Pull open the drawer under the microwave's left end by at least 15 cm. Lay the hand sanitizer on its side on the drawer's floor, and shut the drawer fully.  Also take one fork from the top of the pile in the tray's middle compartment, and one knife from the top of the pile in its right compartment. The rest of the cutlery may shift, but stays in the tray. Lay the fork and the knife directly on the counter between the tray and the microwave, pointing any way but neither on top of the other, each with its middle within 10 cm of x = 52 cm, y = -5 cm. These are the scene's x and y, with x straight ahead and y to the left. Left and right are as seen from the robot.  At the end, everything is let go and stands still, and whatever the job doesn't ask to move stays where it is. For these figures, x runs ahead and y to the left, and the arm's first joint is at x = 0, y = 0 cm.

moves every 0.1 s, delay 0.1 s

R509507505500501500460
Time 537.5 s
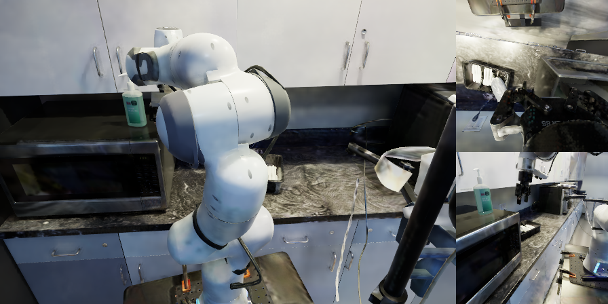C530 R450610479491599513402494481087e499543357

R517513510500502500460
R532524518500504499460
R543531526500505499460
R556540534500506498460
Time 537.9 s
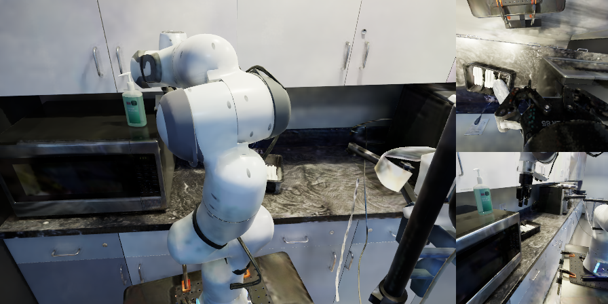C530 R455614480491599511401493484060e499543359

R563546538500506497468
R567549541500506497477
R568551541500506497486
R568551542500507497500
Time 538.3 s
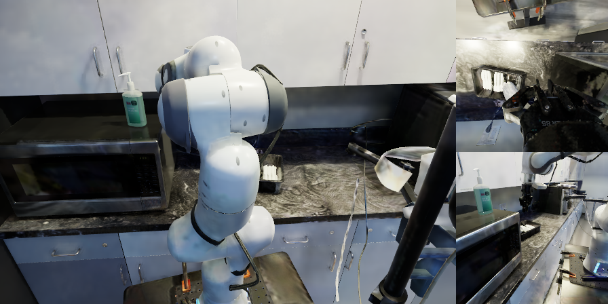C530 R473627490494599510400494493025e498542366

R568550542500507497500
R568550542500506497500
R568549543500506497500
R568548545499506496500
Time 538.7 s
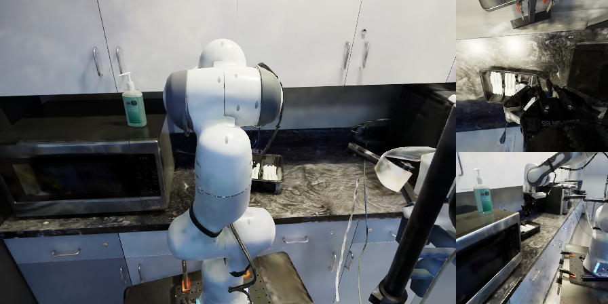C530 R494643500496599510400496502023e498542379

R567548547499506496500
R562549548499505497500
R557551547499504497500
R548552545
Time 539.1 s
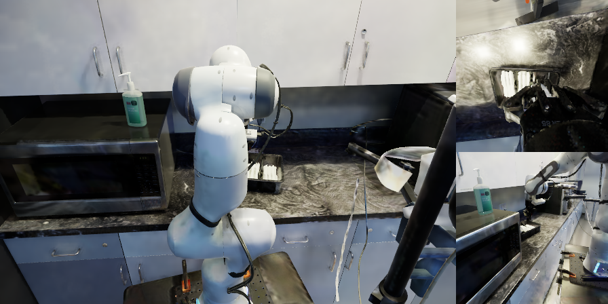C530 R513659509500600508401499510023e499546395

R541551543500502500500
R532545538
R526539534
R519529528
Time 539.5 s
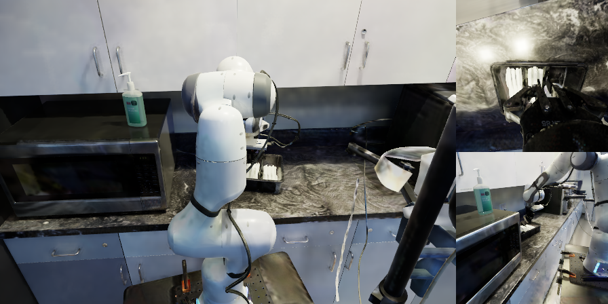C530 R526676519502600506401501514023e501553412

R514521524501499501500
R508510519
R505503515
R503498512
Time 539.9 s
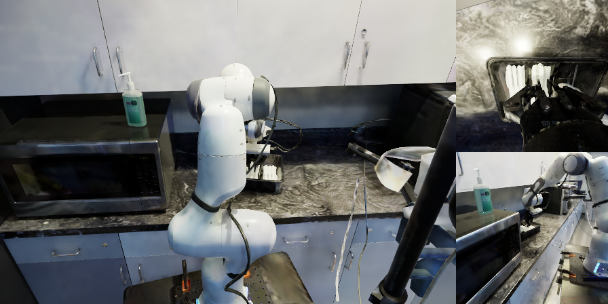C530 R529682522502600505401501514023e501558419

R502497510
R502497508
R502497507
R502498506
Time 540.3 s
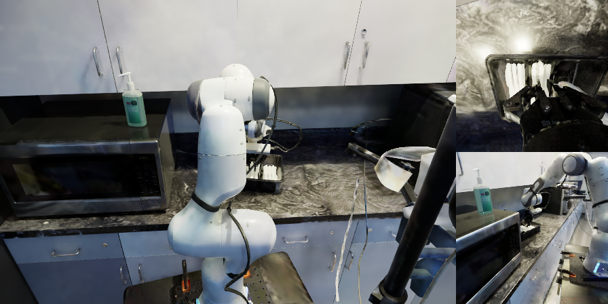C530 R529681523502600506401501513023e501558419

R501499504
R500501503
hold
hold
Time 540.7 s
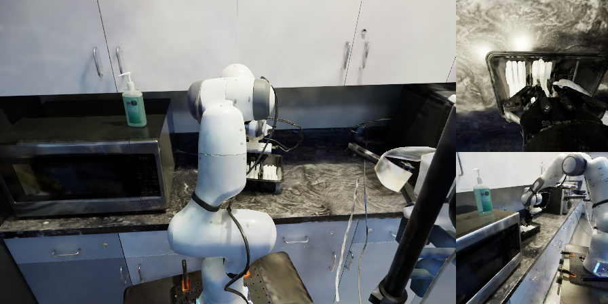C530 R530681525501600507401500513023e502558420

hold
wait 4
R500506499
R501513499
R501518499
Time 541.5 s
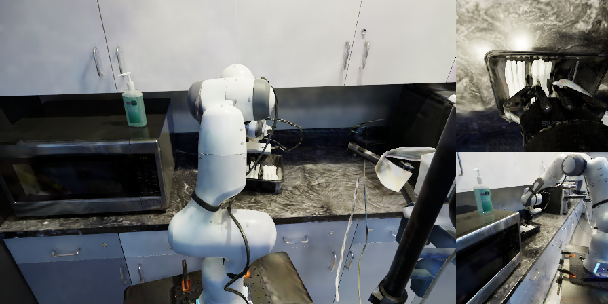C530 R530682525501600506401500513023e502559420

R501521499
R501519499
R500515499
R500510500
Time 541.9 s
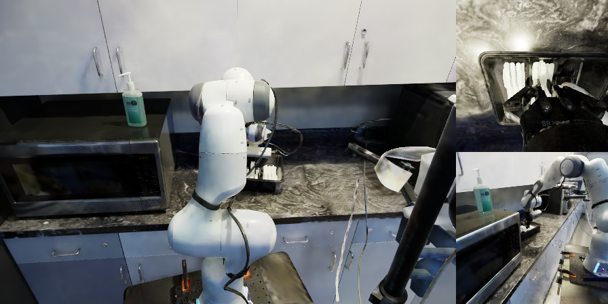C530 R530687525501600506401500513023e502561422

R500507500
R500504499
R500504499
R500504499
R500504499
R500504499
R500504499
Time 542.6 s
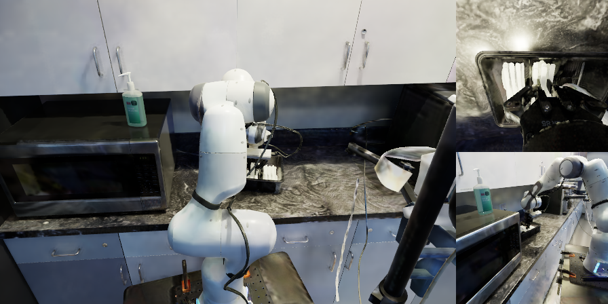C530 R530688525501600506401500513023e502561423

R500504498
R499504497
R499504497
R499504497500501500476
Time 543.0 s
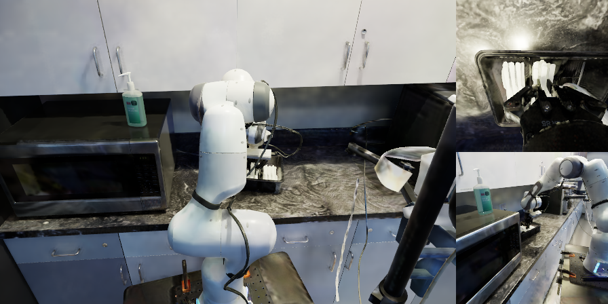C530 R530688525501600507401500513023e502561423

R499505497500501500476
R499505496499501500480
R499504496499500500486
R499504496499500500486
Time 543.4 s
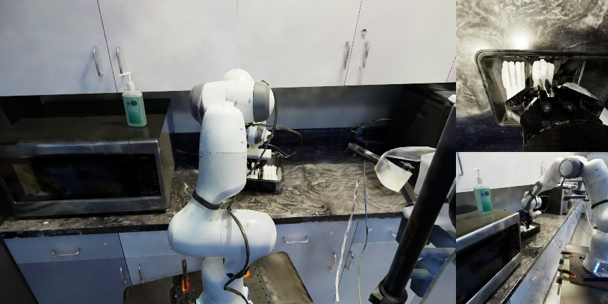C530 R530688526501600507401500513014e502561423

R499504496499500500486
R499504496
R499504496
R499504496
R499504496
R499504496
R499504496
R499498496
R499492496
R497479493
R495466489
R485453476
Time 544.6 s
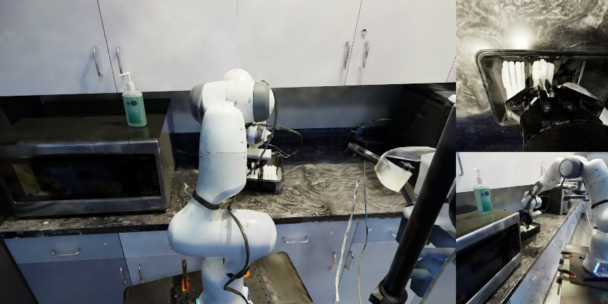C530 R530688526501600508401500513014e502561422

R474444461
R453452447
R438463436497501499490
R427477431497502498490
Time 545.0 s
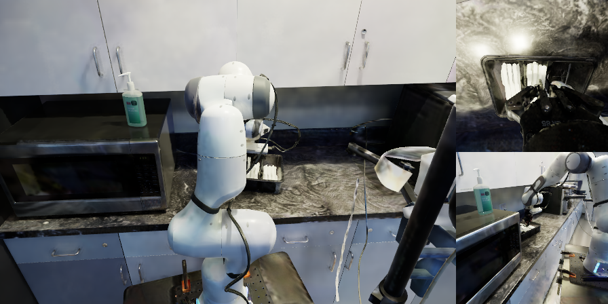C530 R522678520499600509401498512014e500555414

R423486429498502498490
R424490432499502498490
R427491435501502498490
R429491437501502497490
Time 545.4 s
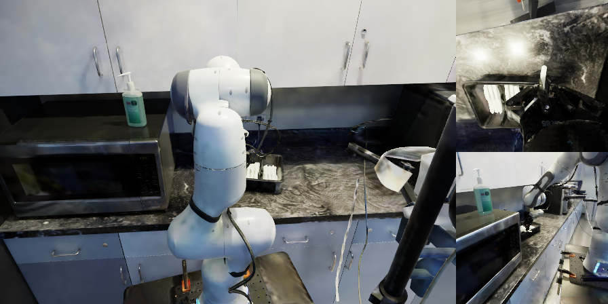C530 R498676503499600505401498511014e496547400

R431491439502503497490
R435498443502503497490
R439507448502503498490
R460526464502502498490
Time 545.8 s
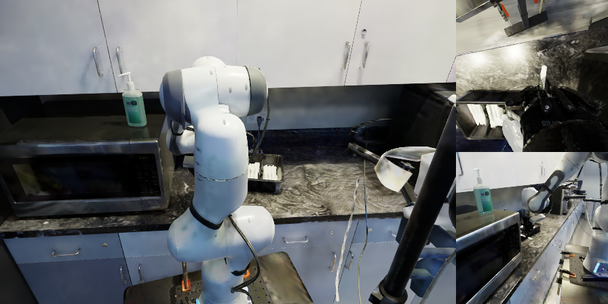C530 R474678487499600505401499511014e493544391

R479543480502502498490
R496549493501502498490
R503552501501502497490
R503542504500502497490
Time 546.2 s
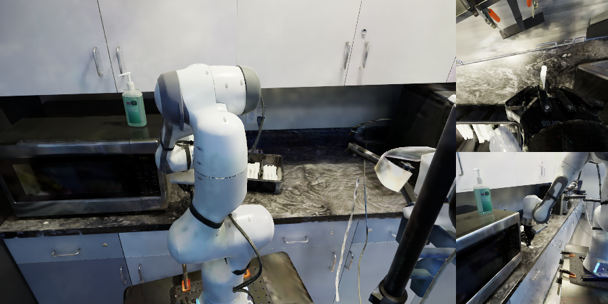C530 R465689480499600506401498511014e490545394

R503531505500502498490
R503520506501502498490
R503512508501502498490
R503507509501502498490
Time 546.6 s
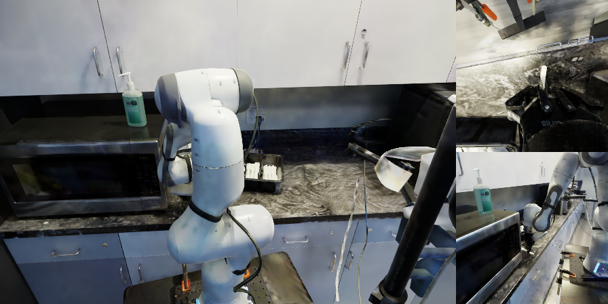C530 R465700479499600506401498511014e488549403

R503506508501502498490
R504506507500502498490
R504506506500502498490
R504506505500502498514
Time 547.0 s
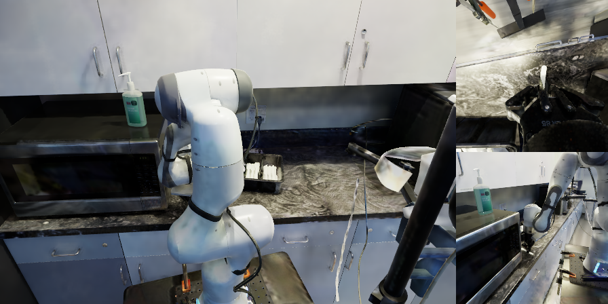C530 R465701480499600507401498512014e487549404

R504506505500502498507
R504506505500502498507
R504504505500502498500
R502502505
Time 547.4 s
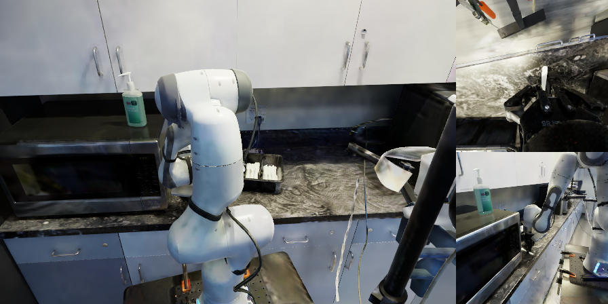C530 R466702480500600507401499513020e487550405

R501502504
R501502502
R501502502
R501502501
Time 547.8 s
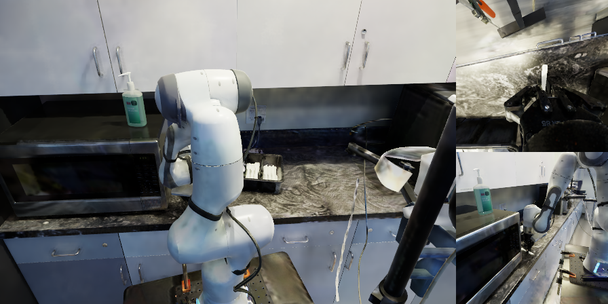C530 R466702481500600507401499513020e487550405

R501502501
R501502501
R501502501
R501502501
R501502501
R501502501
R501502501
R501502501
R501502501
R501491500
R501479499
R500459498
R501440495
R508419495499500499513
R514405494499500499513
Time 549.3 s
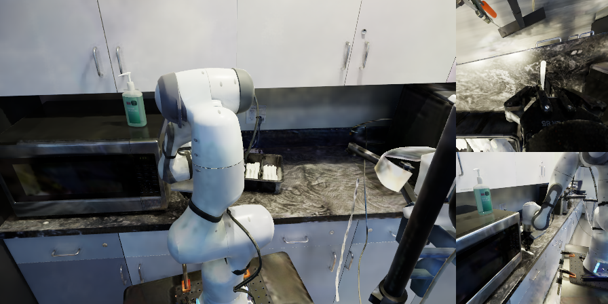C530 R466695482500600507401499513022e489548400

R537418503499500501509
R558437512
R574463521498499504500
R580481527497498504500
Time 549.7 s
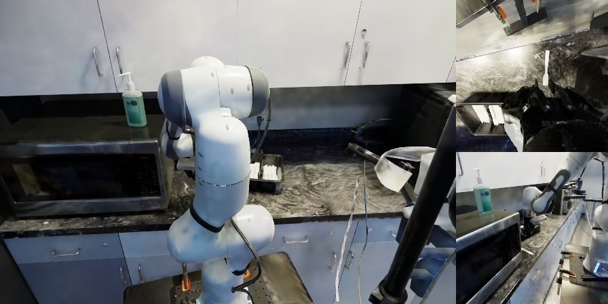C530 R480673488501600509401500515033e495543387

R578491531497498505500
R574495535497497505500
R571496538497497505500
R570497540496497505500
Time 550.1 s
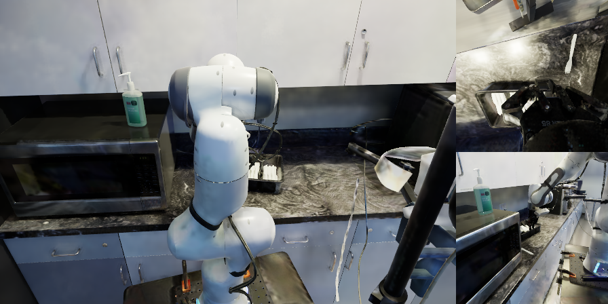C530 R507672498498600509401497515033e499545392

R570496542497497506500
R570496544497497506500
R566499545497496506500
R562503545497496506500
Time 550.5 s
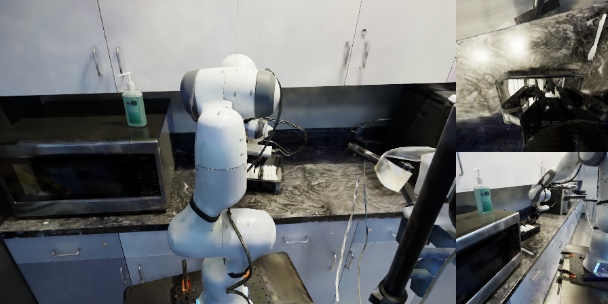C530 R531672509496600508401494516033e502550405

R544514542497496507500
R529523539498497507500
R512525532498497507500
R501522527498496507500
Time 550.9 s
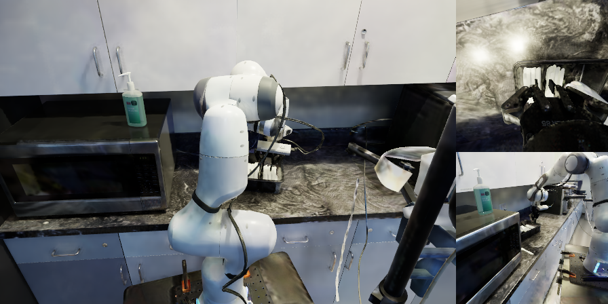C530 R546678517493600506402492516033e506557417

R494513521499496507500
R492504517500497506500
R491495511500497506500
R490490507500497505500
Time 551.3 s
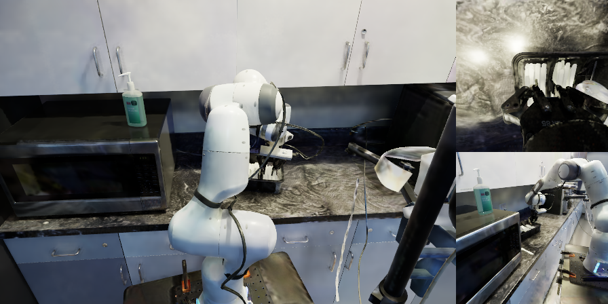C530 R548687522491600505402491515033e508563425

R489487505501498505500
R489486504501498505500
R489486503501498505500
R489486503501498505500
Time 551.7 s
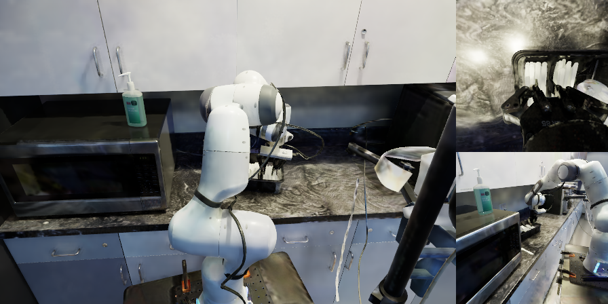C530 R548687523491599505402490515033e508564426

R491487502500498504500
R493490500500498503500
R496493498
R497496497
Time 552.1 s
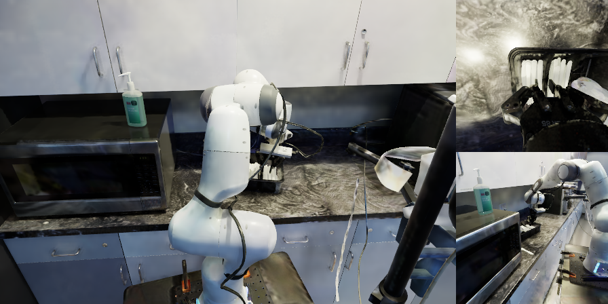C530 R546685524487599505402487513033e509564425

R499498497
R499500497
R499501498
R499501498
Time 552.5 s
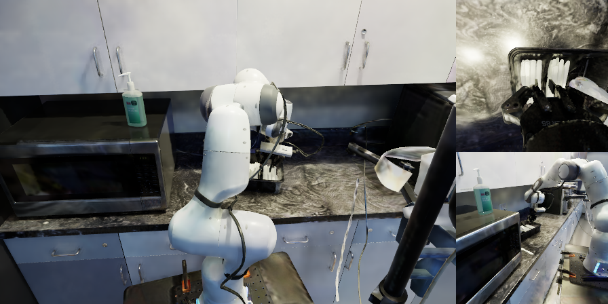C530 R545684524487599505402486512033e509564425

R499501498
R500501498
R500501498
hold
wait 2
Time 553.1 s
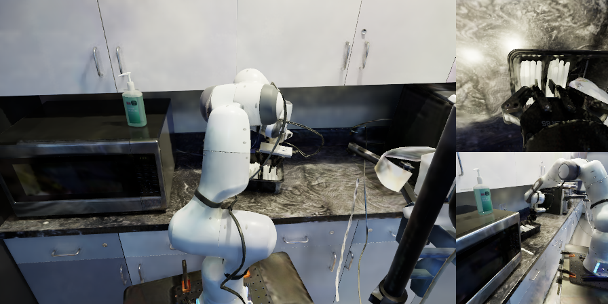C530 R545684524486599504402486512033e509564425

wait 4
R501507501
R501513501
R502517502
R502519504
R503519506
